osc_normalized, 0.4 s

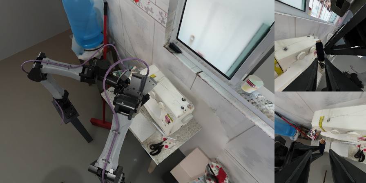R 319 -86 386, 53 45 -72, 19 -89 -42, 42. L 316 -59 351, 46 -87 -16, -81 -49 32, 16. Camera 42 -423 1096, 32 41 -85, 78 -62 0

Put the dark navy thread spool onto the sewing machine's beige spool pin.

[0.047, 0.024, -0.029, -0.001, 0.005, 0.001, 0.14, 0.000, 0.000, 0.000, 0.000, 0.000, 0.000, 0.73]
